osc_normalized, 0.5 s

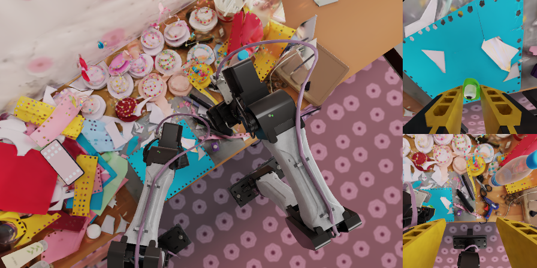R 253 -231 259, 32 2 -95, -2 -100 -2, 84. L 230 -8 56, -1 1 -100, -32 -95 0, 26. Camera 182 -89 899, 8 -6 -99, -57 -82 0

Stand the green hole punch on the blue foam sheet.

[-0.105, 0.116, -0.298, 0.013, 0.131, -0.083, -0.60, 0.140, 0.233, 0.003, -0.005, 0.001, -0.230, 1.00]
